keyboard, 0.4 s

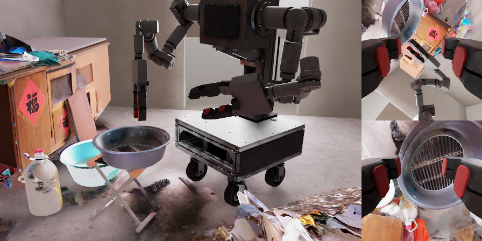R -211 582 1657, 0 98 -22, 29 -21 -93, 106. L 77 424 1362, -85 29 44, -44 -84 -30, 106. Base. Camera 1071, 0 34 94, 100 0 0

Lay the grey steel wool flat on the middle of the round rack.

R> d45 r3 w82 i8 q8 j1 x1
